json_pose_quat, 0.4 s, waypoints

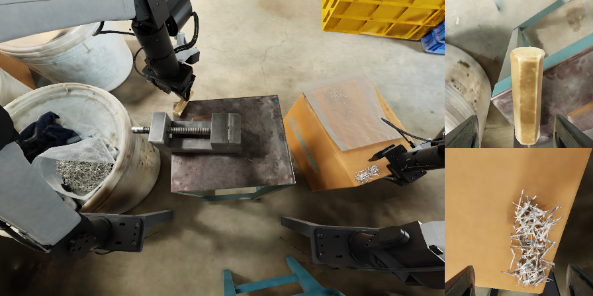R 221 -523 -134, 3 -2 -100, -86 -51 -2, 68. L 371 153 51, -1 2 -100, -41 -91 -1, 57. Camera 88 4 445, 30 4 -95, 5 -100 -2
{"right": {"position": [0.221, -0.523, -0.134], "rotation": [0.001, -0.870, 0.493, -0.018], "gripper": 0.068}, "left": {"position": [0.371, 0.153, 0.051], "rotation": [0.007, -0.978, 0.207, 0.005], "gripper": 0.057}}

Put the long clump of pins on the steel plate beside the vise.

{"right": {"position": [0.213, -0.520, -0.138], "rotation": [0.001, -0.869, 0.494, 0.002]}, "left": {"position": [0.370, 0.150, 0.051], "rotation": [0.005, -0.979, 0.204, 0.013], "gripper": 0.056}}
